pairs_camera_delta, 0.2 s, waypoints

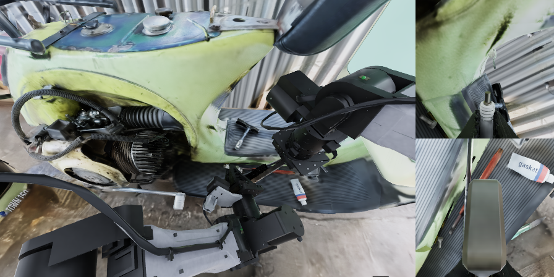R 204 54 430, 14 40 91, 44 79 -42, 11. L 66 86 473, -21 -73 65, 51 -65 -56, 11. Camera 553, 0 -61 -79

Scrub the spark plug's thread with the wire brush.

R: position x=+6 y=-1 z=-20 rotation rx=+3.2 ry=-5.9 rz=-13.0 grip=-11 | L: position x=-9 y=+8 z=-2 rotation rx=-2.0 ry=+3.0 rz=+2.2 grip=-11
